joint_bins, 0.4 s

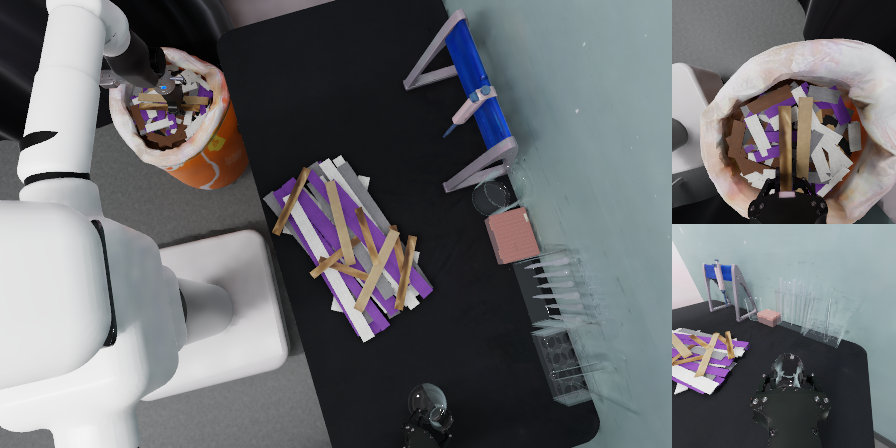R joints -6 56 -6 -84 47 -4 34, 489 -333 139, 78 57 -26, 59 -81 0, 39. L joints -39 74 128 -65 94 5 14, 55 576 -156, 0 -3 -100, 28 96 -3, 19. Camera 347 -67 1154, 4 16 -99, 97 -24 0

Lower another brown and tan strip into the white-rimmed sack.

128 128 128 128 128 128 128 0 131 124 128 133 125 130 129 63
